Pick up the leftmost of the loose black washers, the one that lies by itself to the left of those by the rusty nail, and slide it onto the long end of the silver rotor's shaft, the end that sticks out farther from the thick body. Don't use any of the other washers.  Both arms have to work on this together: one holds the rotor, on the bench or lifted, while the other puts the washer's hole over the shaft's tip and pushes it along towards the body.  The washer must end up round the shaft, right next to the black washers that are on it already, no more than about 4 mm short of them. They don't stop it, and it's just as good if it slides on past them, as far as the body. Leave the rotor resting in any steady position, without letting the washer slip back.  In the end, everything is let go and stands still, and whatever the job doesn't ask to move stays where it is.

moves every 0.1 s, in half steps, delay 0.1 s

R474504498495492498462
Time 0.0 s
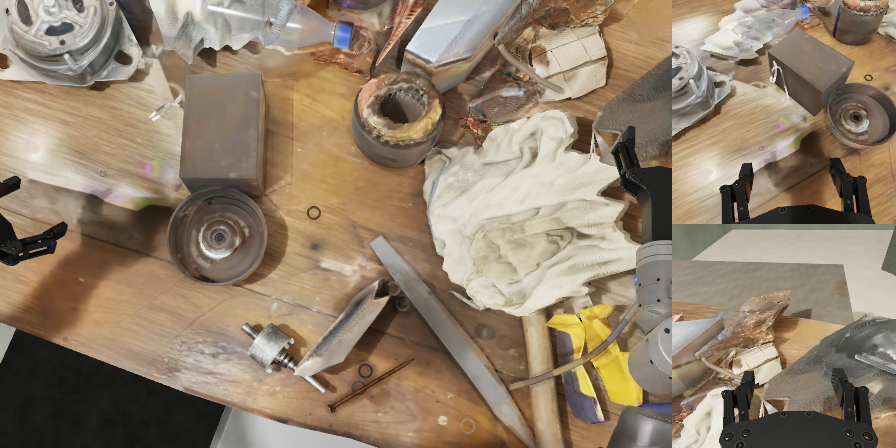C578 R593708322517526595598501482072e559704183 L415715301555560558574499433073e401684186

R450510496489484493462
R432512494484478491472
R427514491484478491491
R437508494487480492500
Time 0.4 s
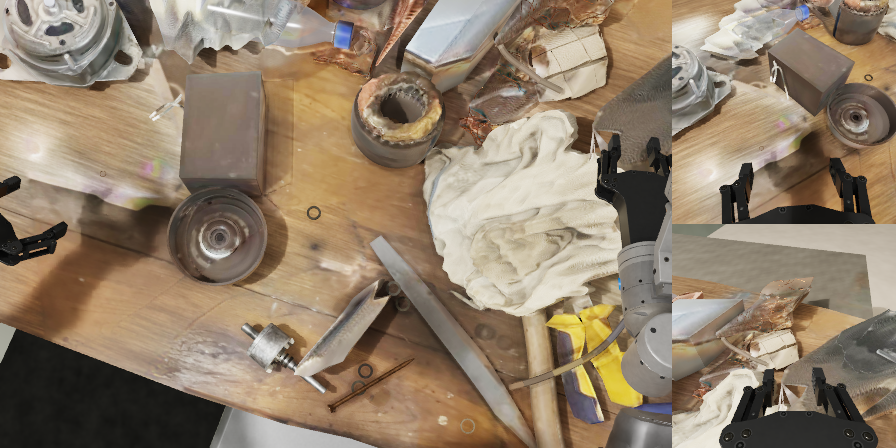C578 R583711321508534594600495493035e561704181 L415715301555560558574499433073e401684186

R435510495487480492500
R433510496486478490500
R437508496487480492500
R439508495487480492500
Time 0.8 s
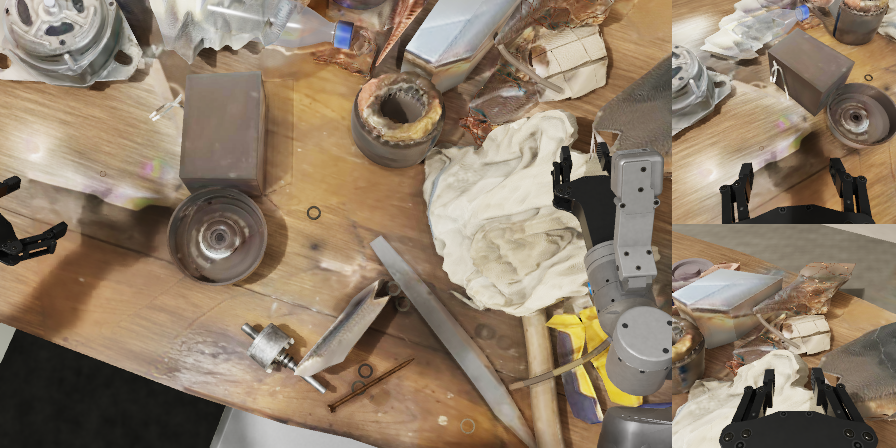C578 R569714320497543590599489508035e566703182 L415715301555560558574499433073e401684186

R430510494487478492500
R437508496489480491500
R437510496487480492500
R433512496484478491500
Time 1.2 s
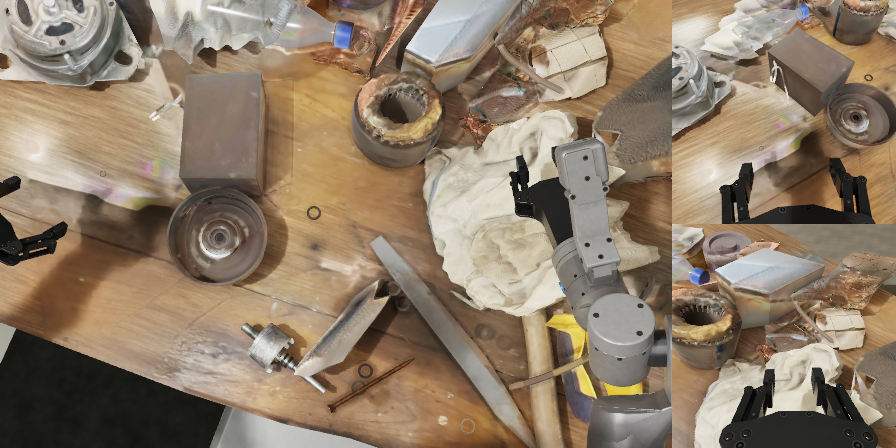C578 R556717318487553584596486523035e570701185 L415715301555560558574499433073e401684186

R439510495489480491500
R439512495489480491500
R434520493484478491500
R440514497487480492500
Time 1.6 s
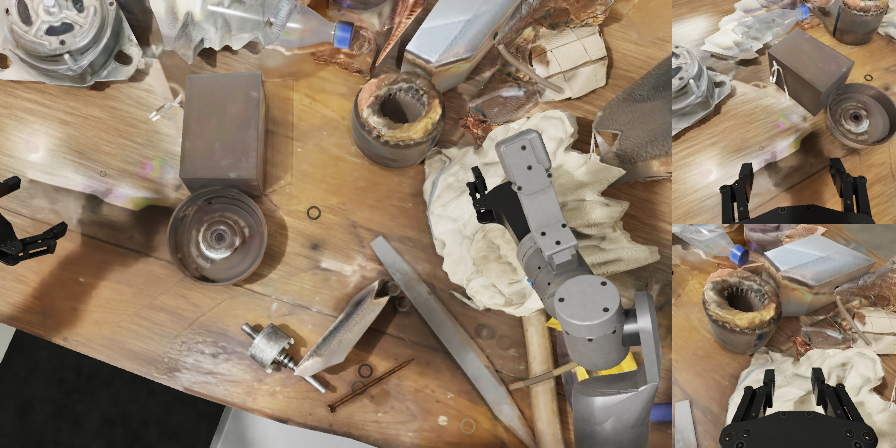C578 R543720317479562576591484539035e574699191 L415715301555560558574499433073e401684186

R442514499487480492500
R435518495484478491500
R442514497489480491500
R440516497489480491500
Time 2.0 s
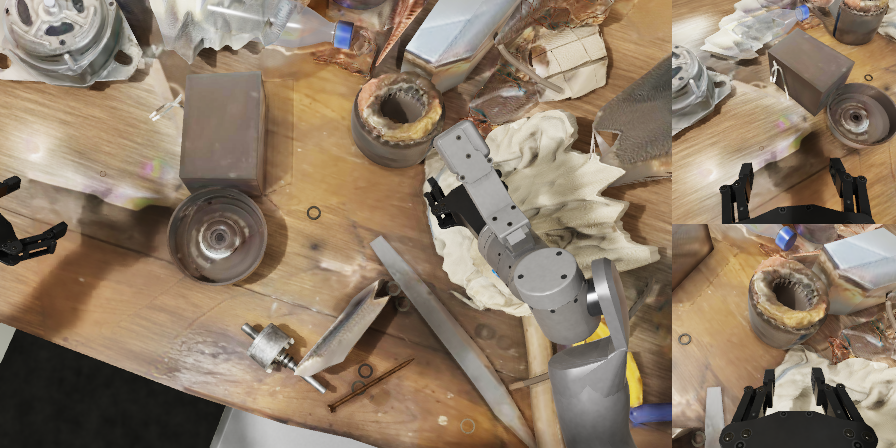C578 R531724315472571565583484553035e577697200 L415715301555560558574499433073e401684186

R437522494484478491500
R442518497487480492500
R445520500489480491500
R437526496486478490500
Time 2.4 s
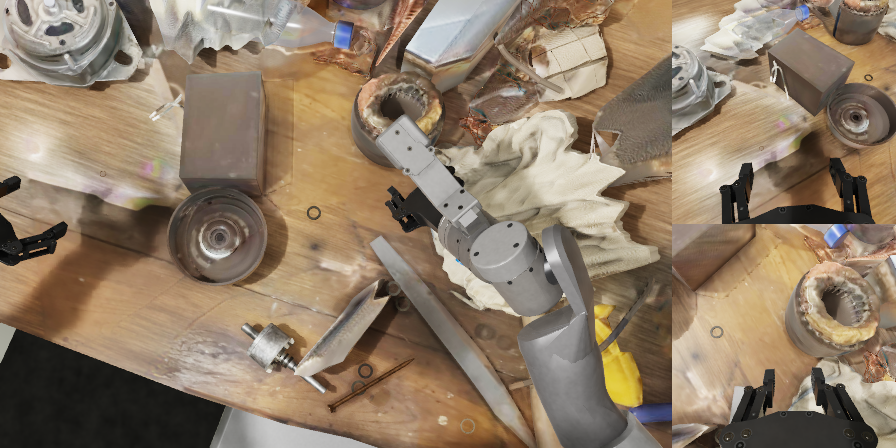C578 R518728314468578553573485566035e577693210 L415715301555560558574499433073e401684186

R444522498486482490500
R446524497486482490500
R442532497486478490500
R446528497487480492500
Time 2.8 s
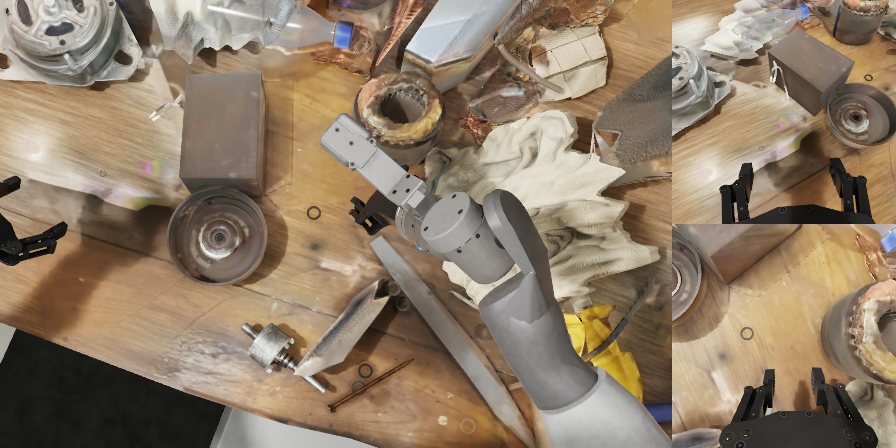C578 R506734312466585540562489577035e574688221 L415715301555560558574499433073e401684186

R451534500487480492500
R453538499487480492500
R459538497489482491500
R477522500494490494500
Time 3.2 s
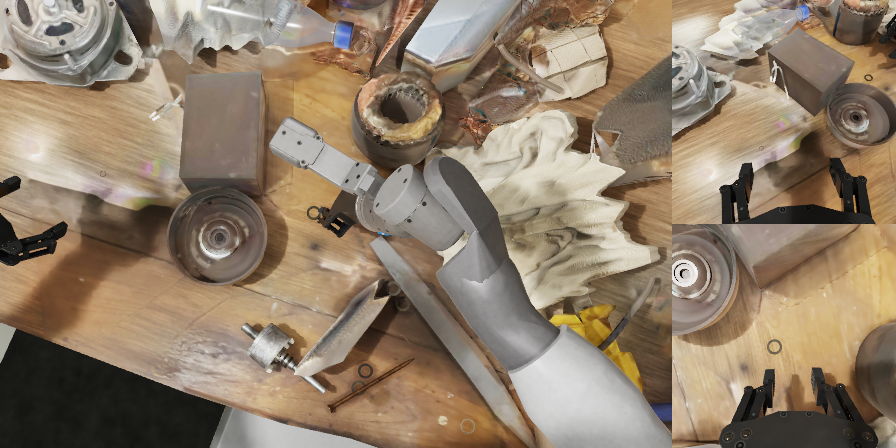C578 R496742311466590526550494586035e569683231 L415715301555560558574499433073e401684186

R487522500494492496500
R489526499492490496500
R489526499492490496500
R492520501494492496500
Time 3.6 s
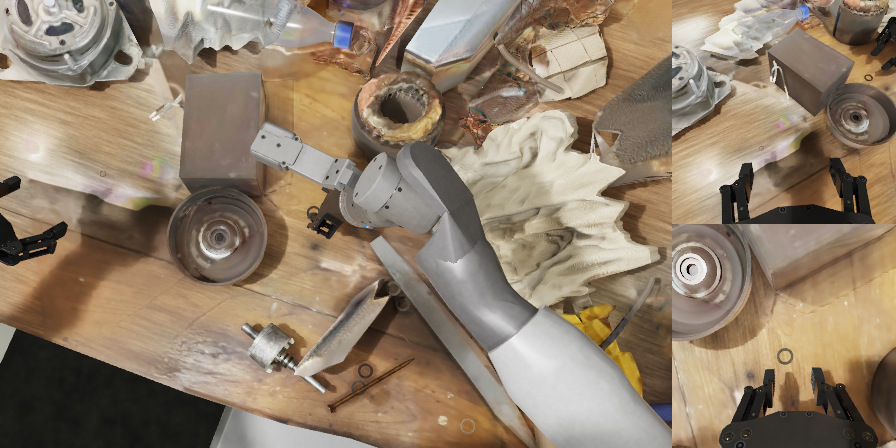C578 R493747311467593519544497590035e564681235 L415715301555560558574499433073e401684186

R494518500497494497500
R494514502497496497500
R496514499497496497500e493486515
R494512502497494499500e493484515
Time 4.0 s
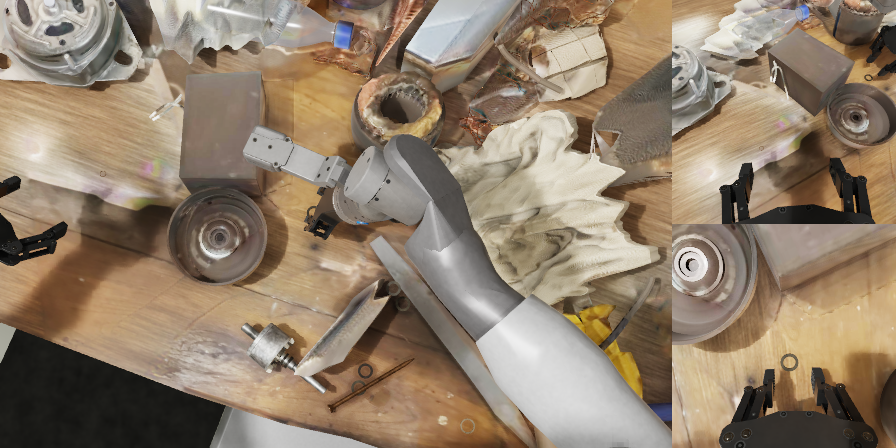C578 R491750310468594515540499592035e561679238 L415715301555560558574499433073e401684186

R499512503497494497500
R498508501
hold
hold
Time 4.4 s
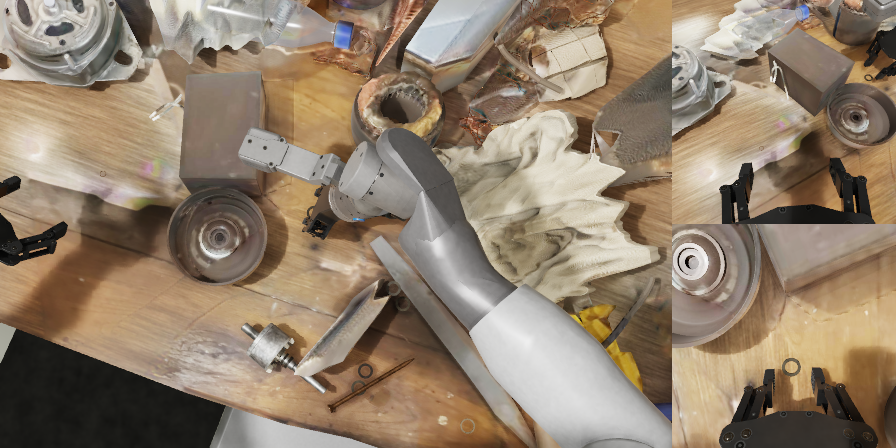C578 R491753310469594512538500593035e560677240 L415715301555560558574499433073e401684186

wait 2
R498504501
R496510499
R496514499
R495516498
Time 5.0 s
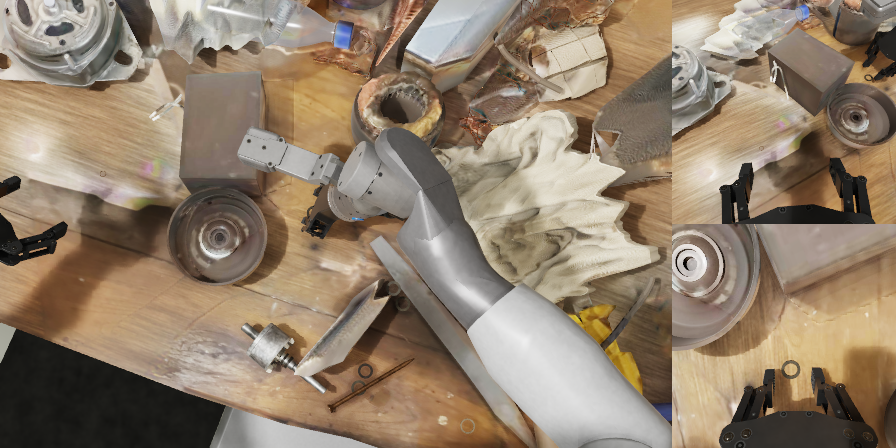C578 R490753311469594512537500593035e559677240 L415715301555560558574499433073e401684186

R497516499
R499516498
R500512500
R500508500
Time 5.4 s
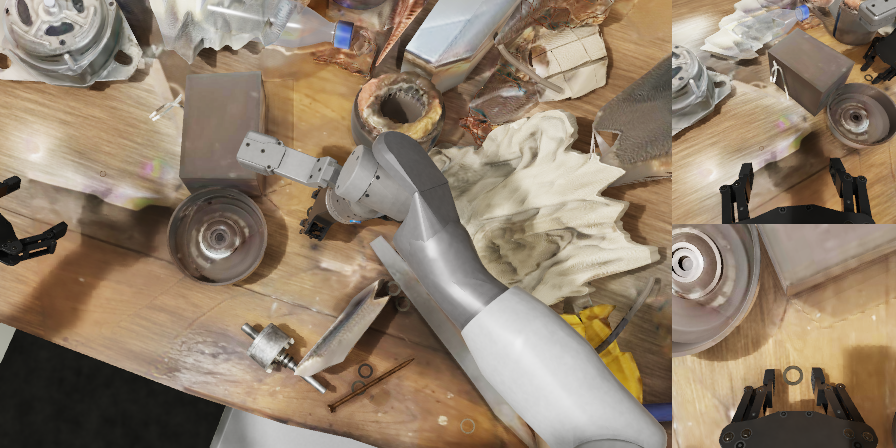C578 R490756310469594512537500593035e558678240 L415715301555560558574499433073e401684186

R500506500
R502506499
R502508499
R501510497
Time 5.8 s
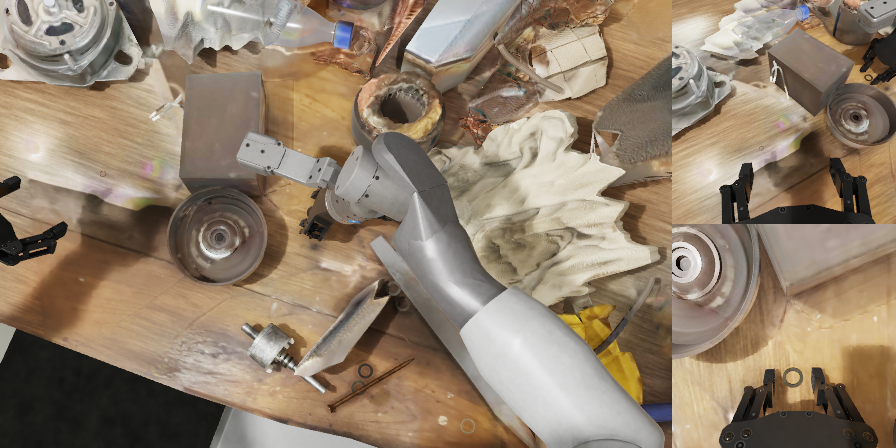C578 R490757311469594512537500593035e557678240 L415715301555560558574499433073e401684186

R500500500
R500500500
hold
hold
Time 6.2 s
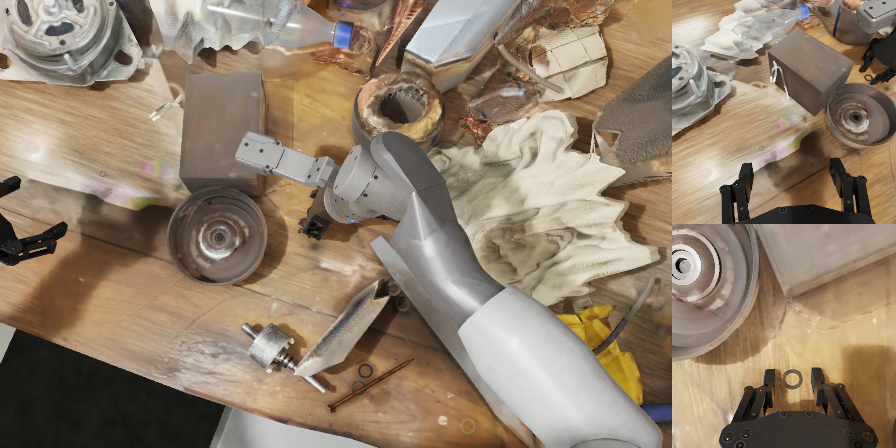C578 R489757311469594512537500593034e557678240 L415715301555560558574499433073e401684186

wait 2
R502504499500500500495
R501508497500500500495
R501508497500500500490
R501508496500500500490
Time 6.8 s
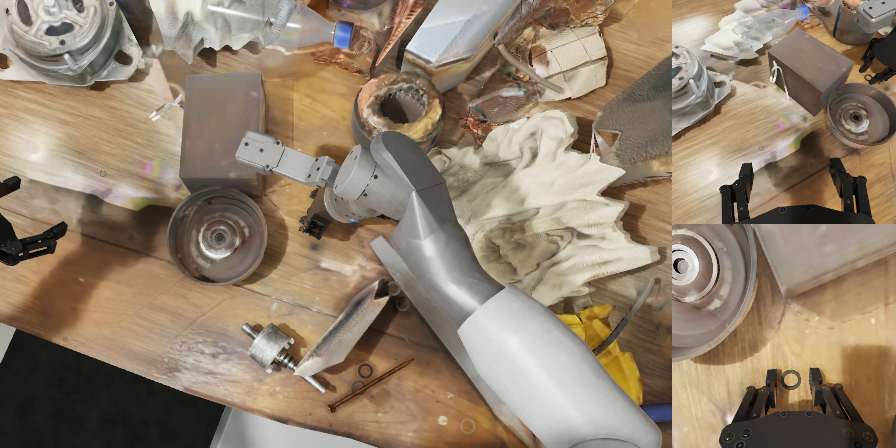C578 R489757311469594513537500593029e557678240 L415715301555560558574499433073e401684186

R500508494500500500490
R500508494498500501490
R501508496498500501490
R501508496498500501491
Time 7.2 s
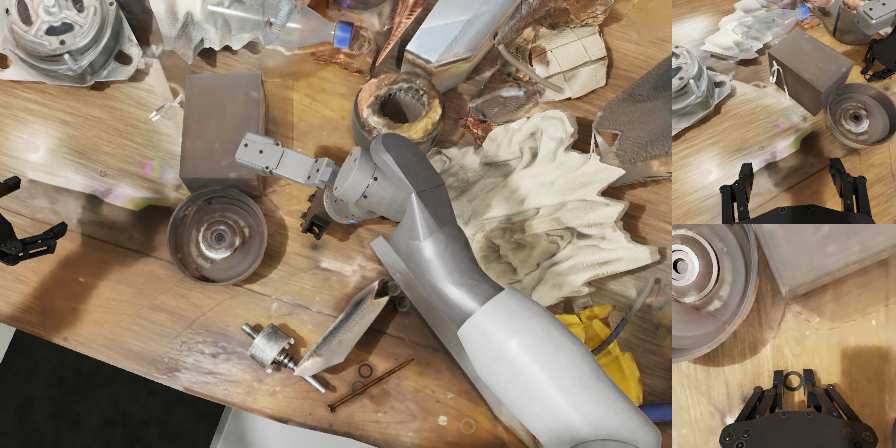C578 R489757311469594513537499593018e557678240 L415715301555560558574499433073e401684186

R502508495498500501495
R502508495497500499495
R502508495497502499495
R502508495499502498505e507496502
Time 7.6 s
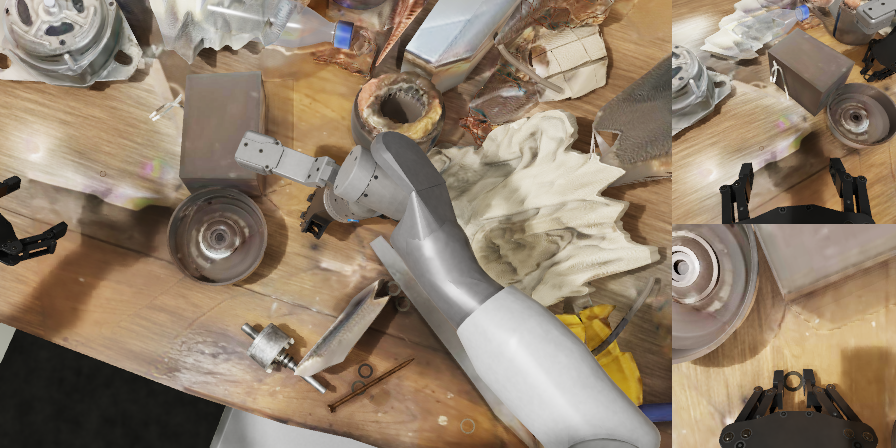C578 R489757311468594513537500593018e556678240 L415715301555560558574499433073e401684186

R502508495e507496502
R506508494
R506508494
R506508494
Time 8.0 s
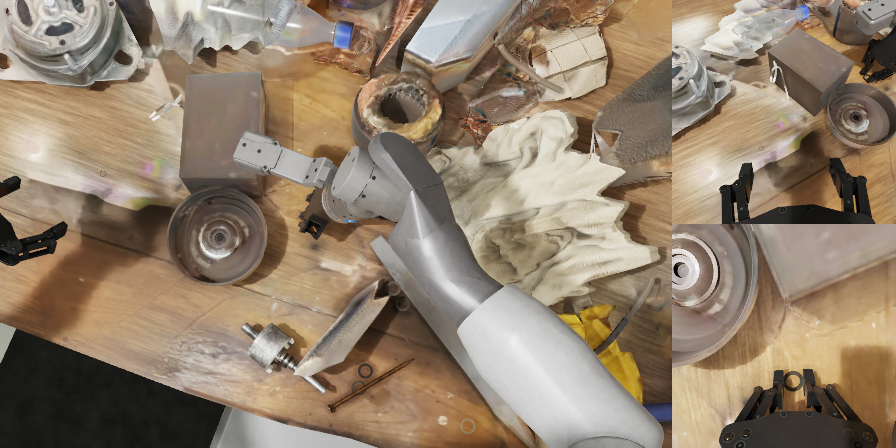C578 R489757311469594513537499593018e557677240 L415715301555560558574499433073e401684186

R504508494
R504508494
R504500494499500503500
R504492494499500504500
R504474494503500509500
R498458494505498513500
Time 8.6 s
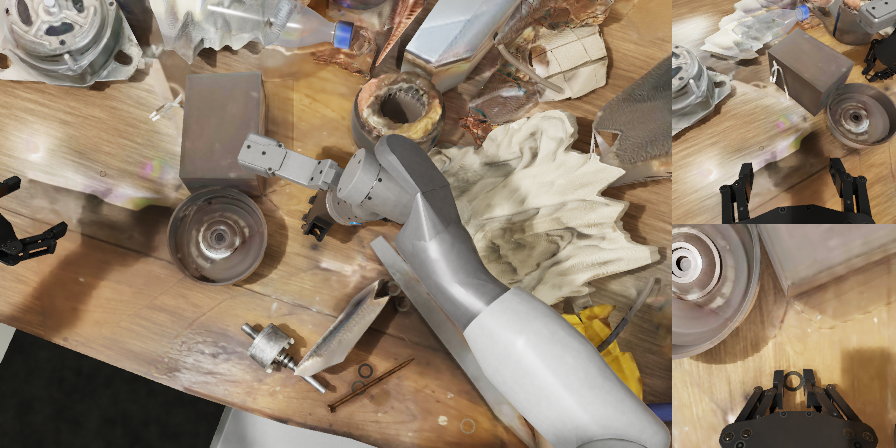C578 R489756310467593513537500593018e560678239 L415715301555560558574499433073e401684186

R500446487506498517500
R500440481507498521500
R502440474507500521500
R500442468507500521500
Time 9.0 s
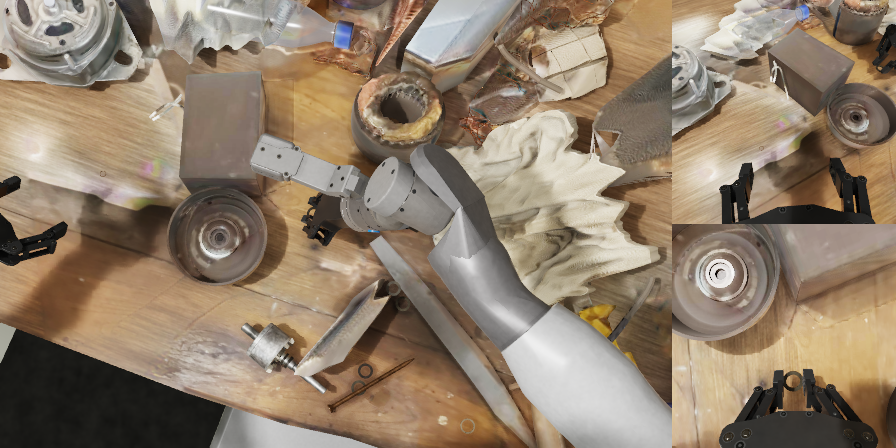C578 R490746307456588516536501593018e569679235 L415715301555560558574499433073e401684186

R500446462507498521500
R503450459509498520500
R503452454509500520500
R503454448507498521500
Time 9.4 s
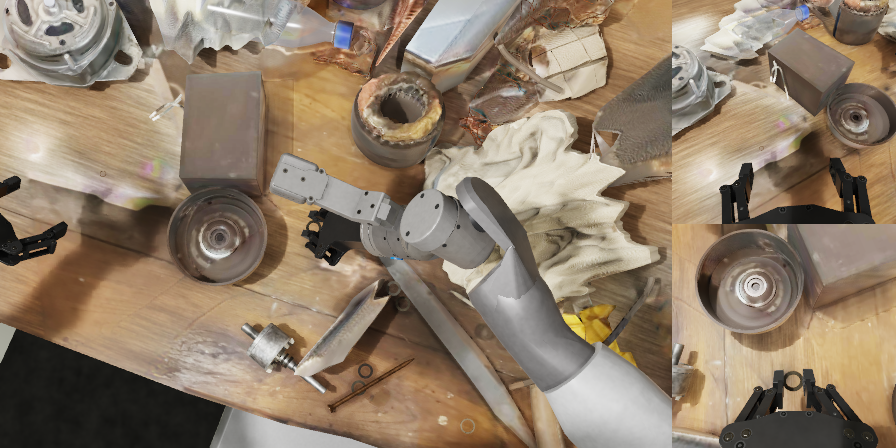C578 R490735300444580521535500594018e579683225 L415715301555560558574499433073e401684186

R503460446507498521500
R505462446507500521500
R503466442507500521500
R505468441507498521500
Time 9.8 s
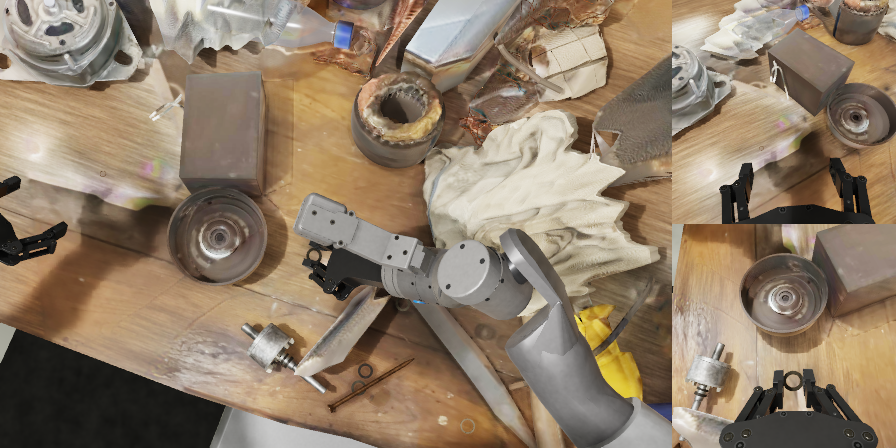C578 R491727289433570524534501594018e587686212 L415715301555560558574499433073e401684186

R505470441507498521500e535502429
R507472440507500521500
R506474439506500519500
R506476437506498519500
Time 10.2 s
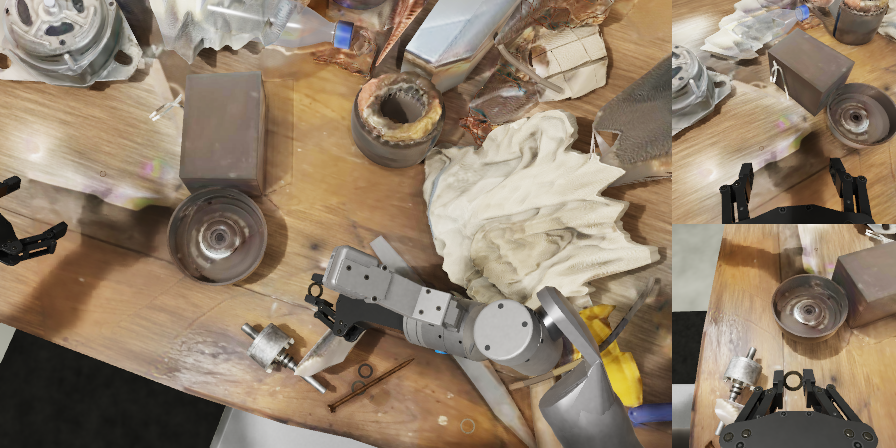C578 R492721278423558526533501594018e593687198 L415715301555560558574499433073e401684186

R506476437507498521500
R508480438506500519500
R506490462504500511500
R503490465503500509500
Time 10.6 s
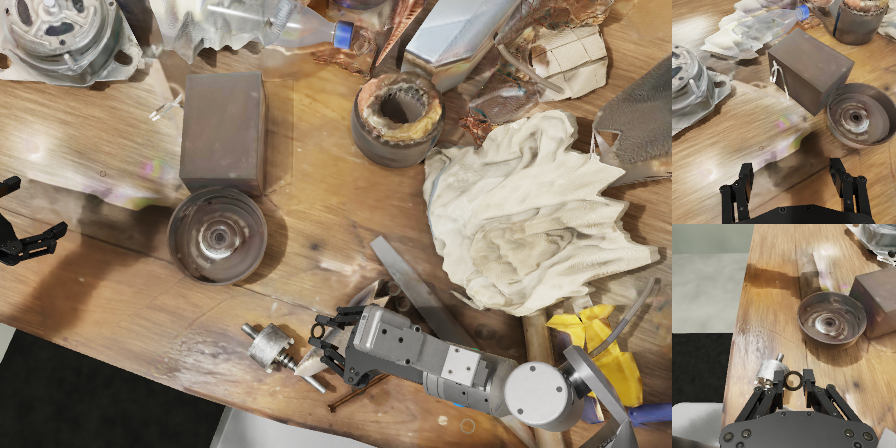C578 R493717266416546528532500595018e598684184 L415715301555560558574499433073e401684186

R502486463505500513500
R503488459502500512500
R505494477502500506500
R502492482502500506500
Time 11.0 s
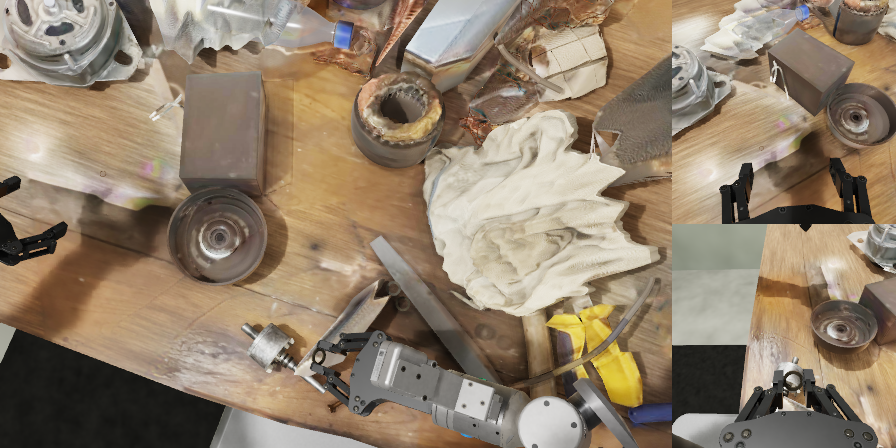C578 R493715259413539529531500595018e600682176 L415715301555560558574499433073e401684186

R502492482503500508500
R502494480502500506500
R503494484502500506500
R501492485
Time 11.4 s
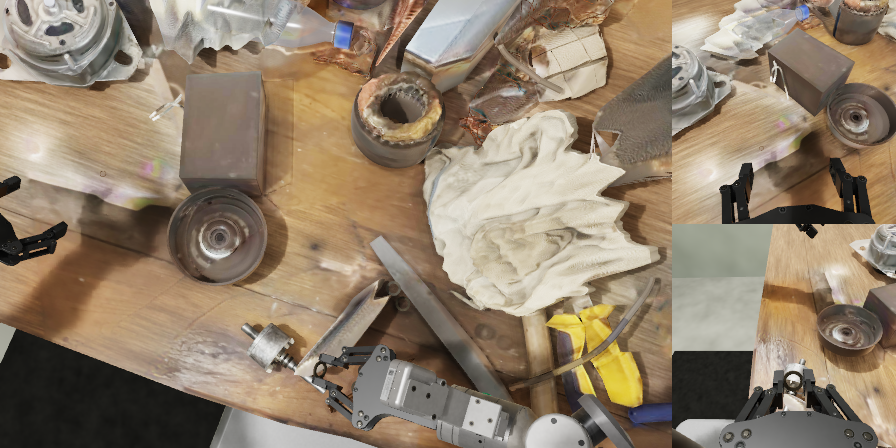C578 R494714256411535529531500595018e601680173 L415715301555560558574499433073e401684186

R502494487501500504500
R502492487502500506500
R502494489
R500498494
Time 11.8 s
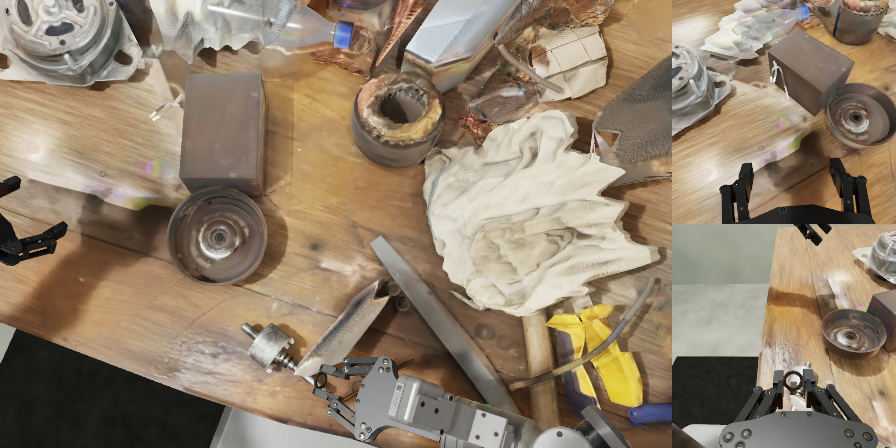C578 R494713253410532529531500595018e602678171 L415715301555560558574499433073e401684186

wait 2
R501496502
R501496502
hold
L507500502500502500500e499502503
L526502508502508499500e495504510
L554502515503516497500e489508523
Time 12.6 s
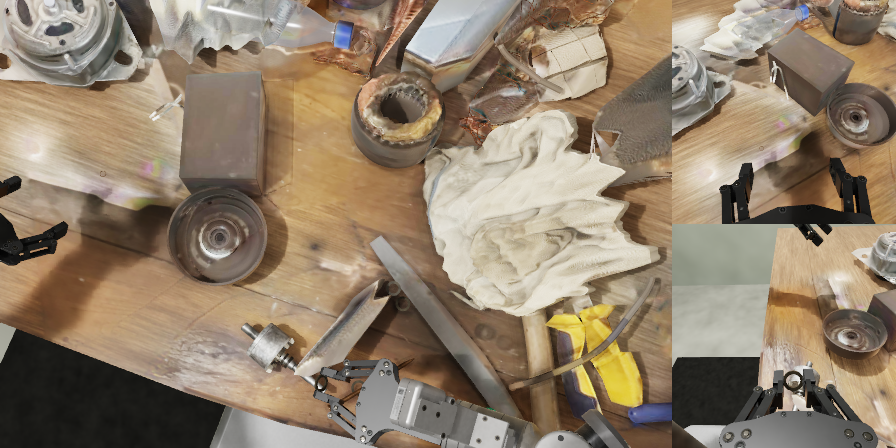C578 R494713252410532529531500595018e602678170 L416715301555560558573499432073e401684187

L582502523505526496500e485512537
L603500524506532498500e481514549
L621500520506538498500e478514558
L637498512508546499500e474512566
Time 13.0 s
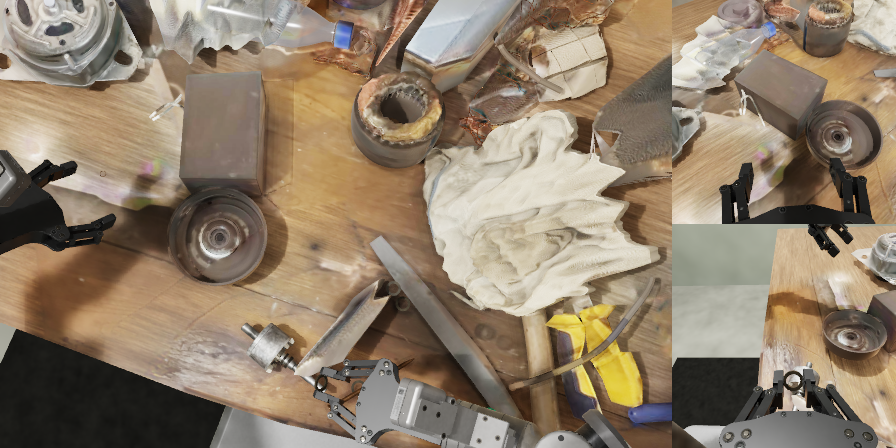C578 R494712253410532529531500595018e602678170 L432715305566557548559500420073e398686194

L644500501509550501500e473508575
L645504486507552502500e474504579
L640508471508554506500e474498583
L629512458509556508500e474492585
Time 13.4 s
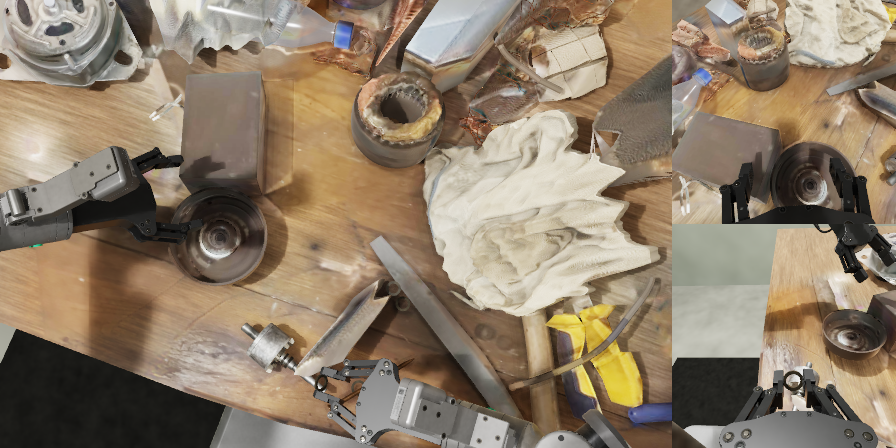C578 R494712253410532529531500595018e602678170 L461716304578556526528505404073e392687209

L612520445508556512500e475486587
L592528435507556514500e476478584
L570536427506554517500e477472582
L546544425505550520500e479466575
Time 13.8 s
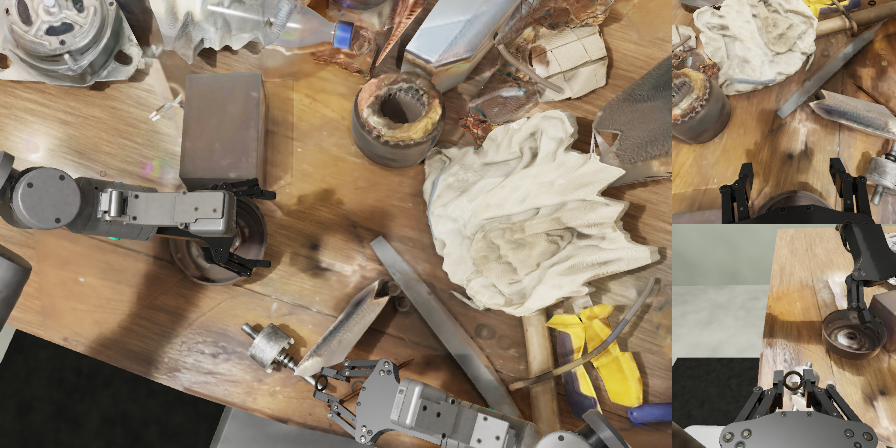C578 R494712253410532529531500595018e602678170 L481721292578562498489511401073e387684225

L523548425503546520500e481462568
L501550430501542523500e482458559
L484552436501536523500e484458552
L472548444501532521500e485458543
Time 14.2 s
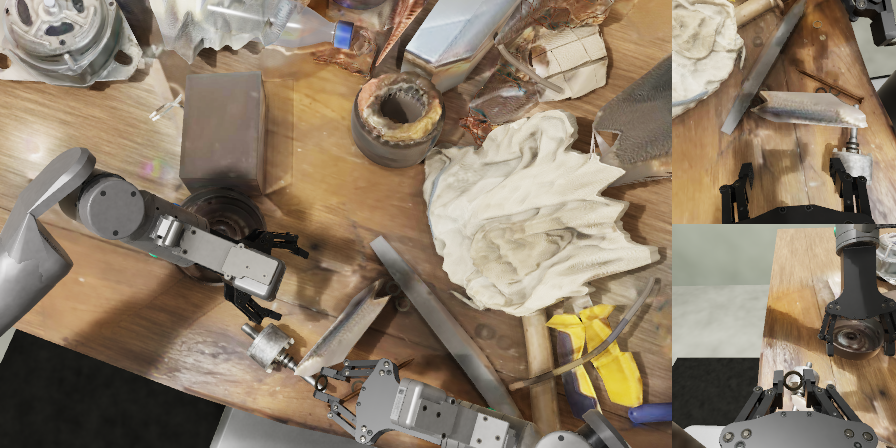C578 R494712253410532529531500595018e602678170 L485730277564573477458509410073e384676238

L464544451500528519500e487460536
L462538462500522517500e489464529
L464530470499516515500e491470522
L472522480499512511500e494478515
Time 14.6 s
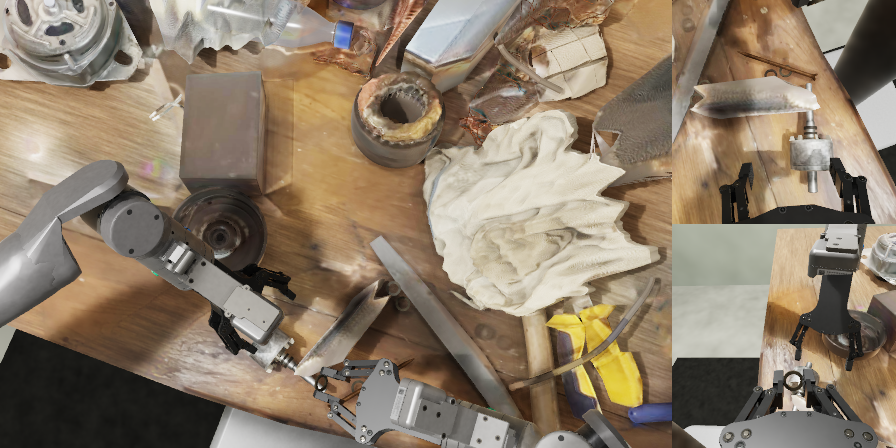C578 R494712253410532529531500595018e602678170 L478739268549580466442502419073e381669245

L483512489500508506500e496486508
L492506496e499494503
hold
hold
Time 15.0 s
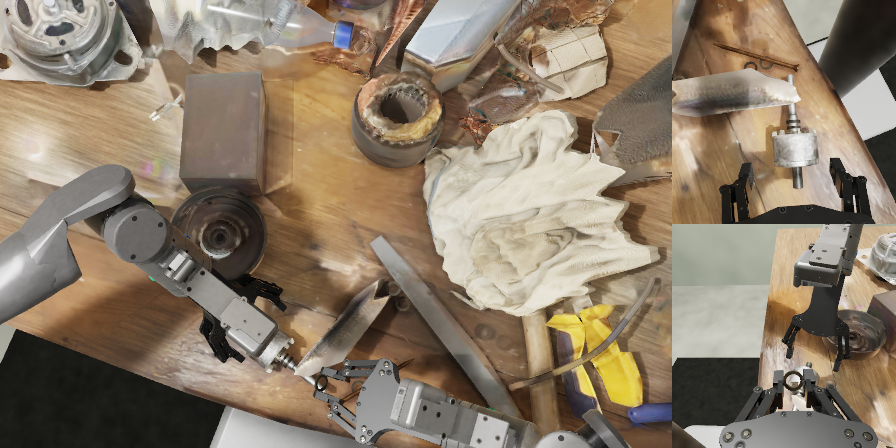C578 R494712253410532529531500595018e602678170 L475741266545582464438500422073e381667247

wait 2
L504526494e505512496
L518572477e519540487
L526584464e524550483
L517546469e513528489
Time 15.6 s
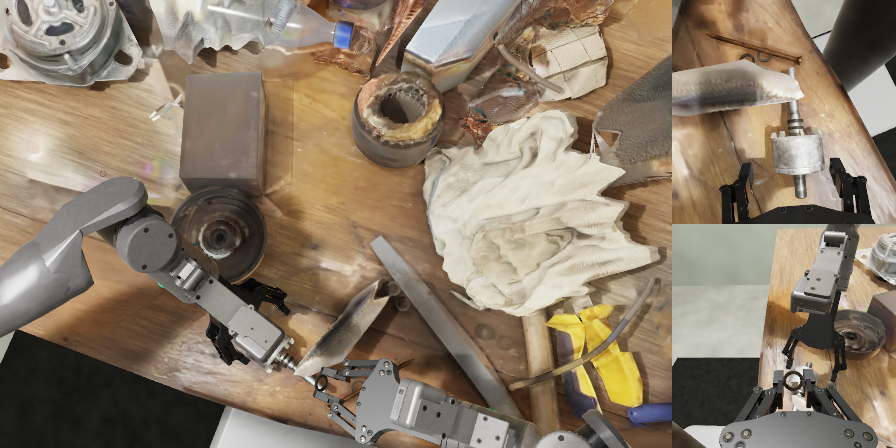C578 R494712253410532529531500595018e602678170 L477750264544583465438500422073e382671246

L505512490
hold
hold
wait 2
L502500499499500498460
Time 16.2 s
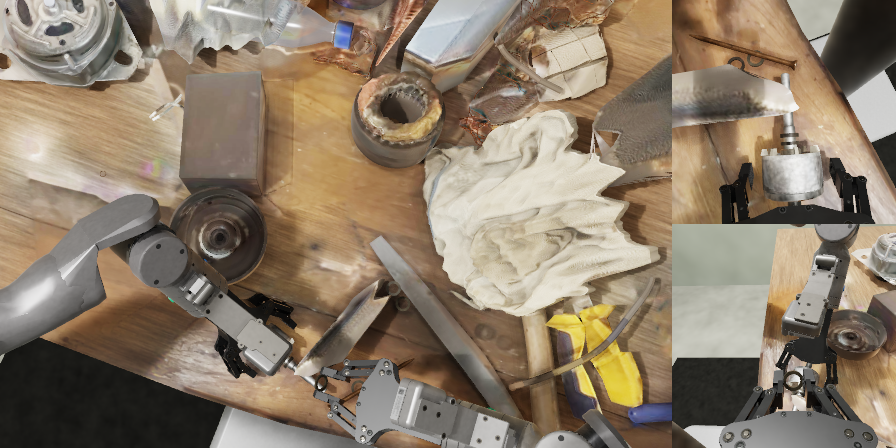C578 R494712253410532529531500595018e602678170 L478753262544582464438499422073e384674245

L502500499499500498460
L500500500500500500471
L500500500500500500480
L500500500500500500480
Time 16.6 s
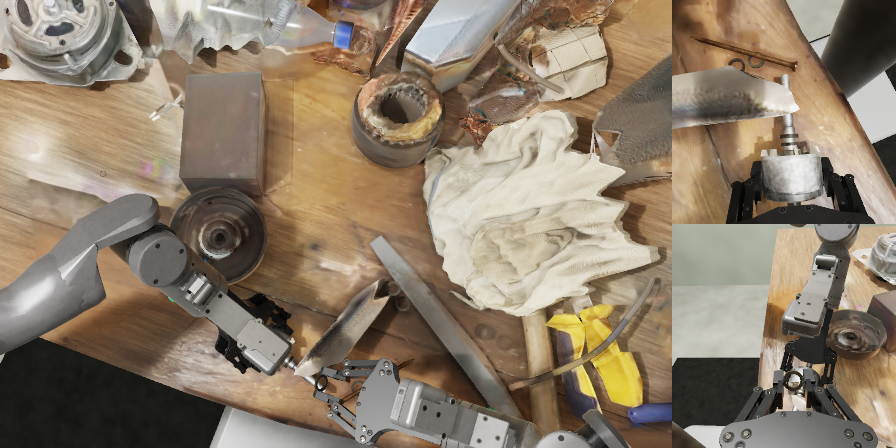C578 R494712253410532529531500595018e602678170 L478753261545582464437500422053e383673245

L500500500500500500480
L491496492496500495490
L484492484492500490490
L479492482492500490490
L474484479485500482490
L468474475478500472490e475452500
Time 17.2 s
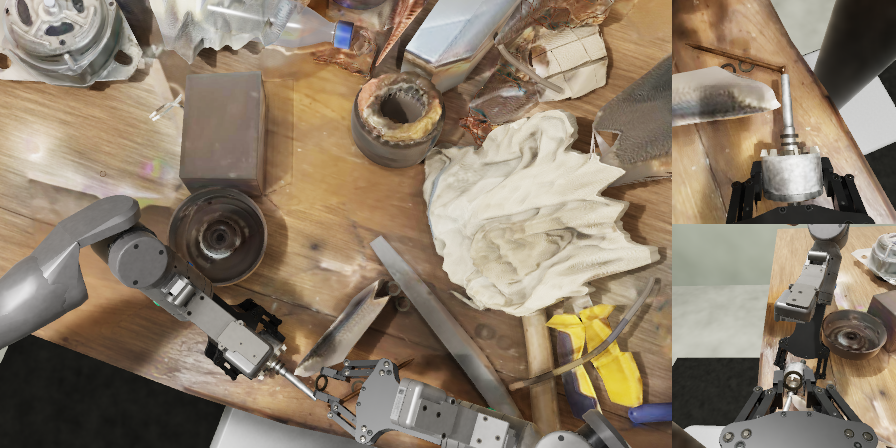C578 R494712253410532529531500595018e602678170 L475752258551576459437500422053e381669243

L470464485477496470490e479450505
L476456491476492472490
L490450497480484473490
L494450502483478476490
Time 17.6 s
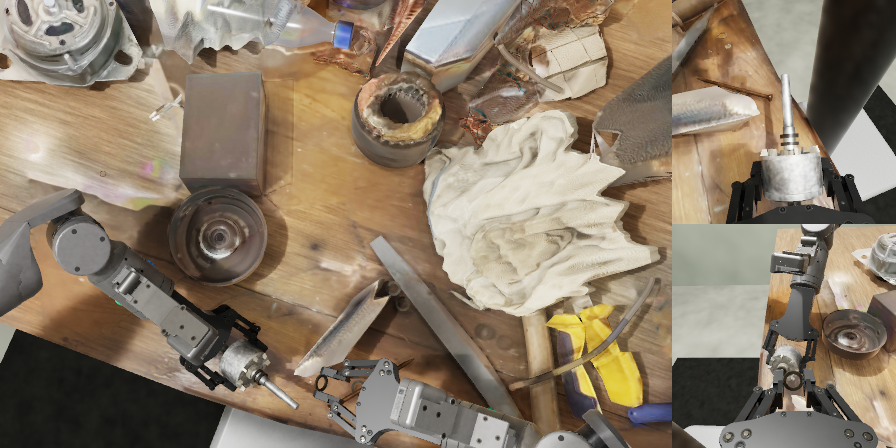C578 R494712253410532529531500595018e602678170 L471743255567555451441500419053e377661243

L500456506486472477490
L507462508486470477490
L509472508488470477490
L511478507490472478490
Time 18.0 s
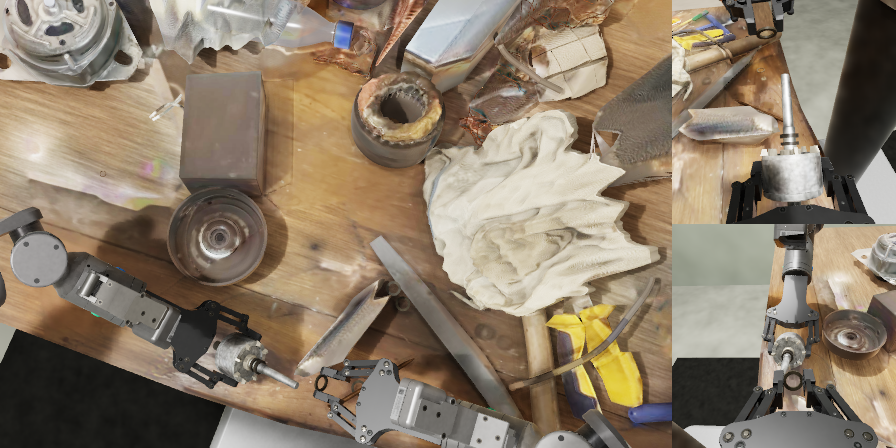C578 R494712253410532529531500595018e602678170 L472734257584538462459500409053e374654242

L505490502494484487490
L502496499496496495490
L502496499
L504494501
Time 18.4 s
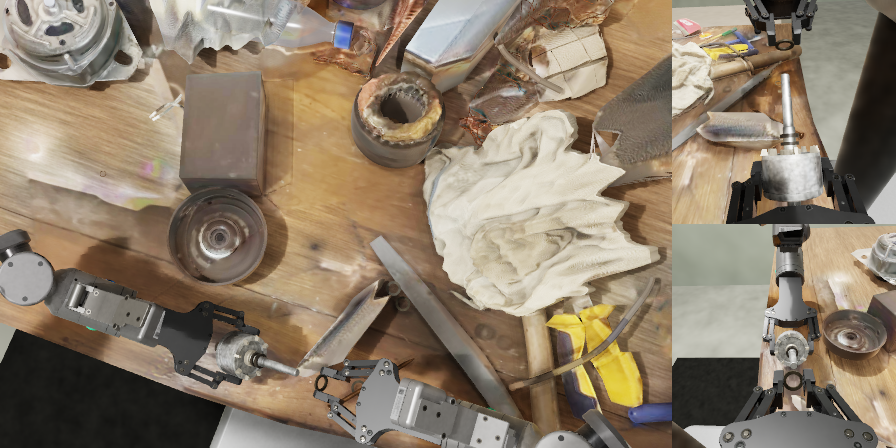C578 R494712253410532529531500595018e602678170 L473733258590530469468499405053e373653241

L504494501
L504494501
L504494499
L504494499
R491506503500500500490 L504494499
R486508507 L504494499
R484510508 L504494499
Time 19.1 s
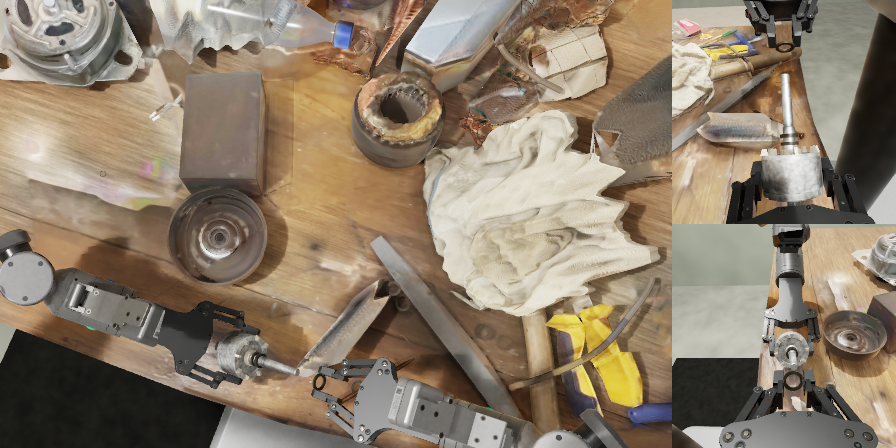C578 R493713253410532529531500595018e601678170 L473733258590530469468499405053e373654241

R486510507 L504494499
R487510506 L504496499
R489508506 L502496499
R491508505
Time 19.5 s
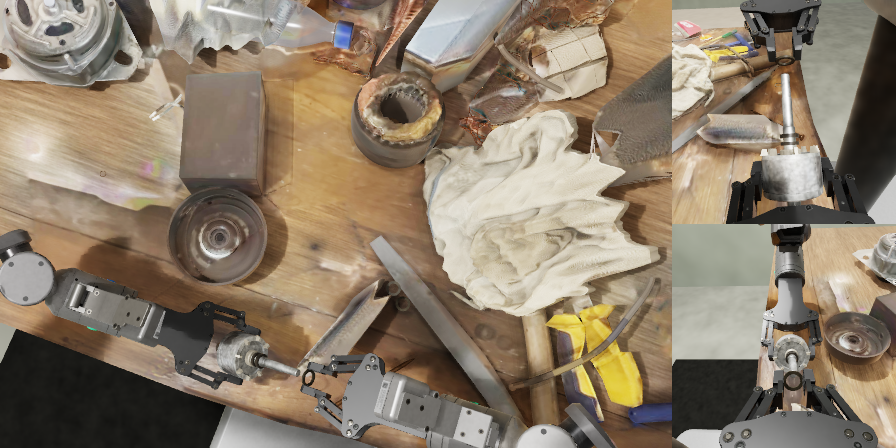C578 R490714254410532529531500595018e599681172 L473733258590530469468499405053e373654241

R493506504
R493506504
R497504503
hold
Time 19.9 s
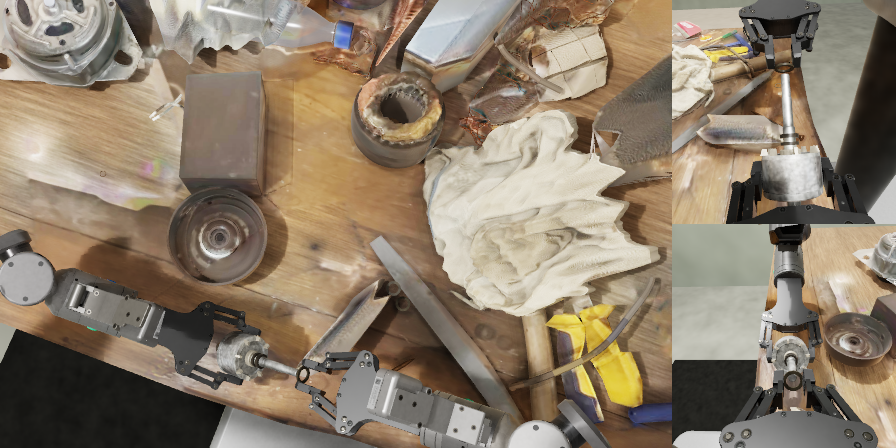C578 R489715255410532529531500595018e598683173 L473733258590530469468499405053e373653241

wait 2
R498502501
hold
R496502501
R496502501
R496502501
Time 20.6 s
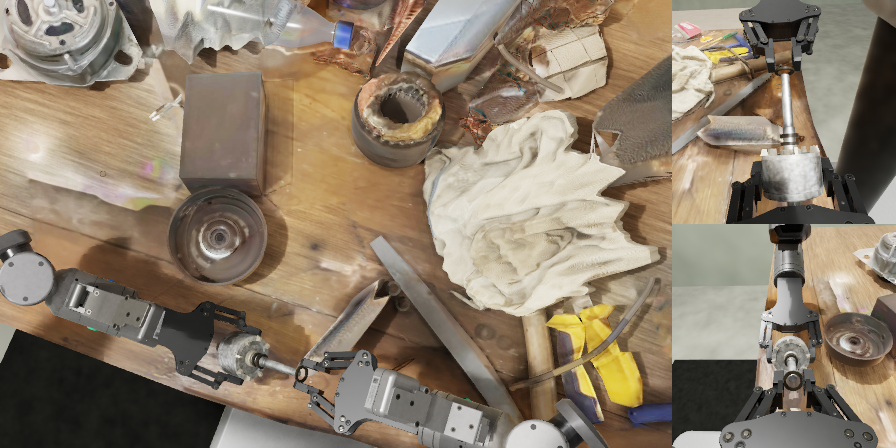C578 R488715255410532529531500595018e598683173 L473732258590529469468499405053e373653241

R496504501
R492506503
R491508503
R491508503501500502490
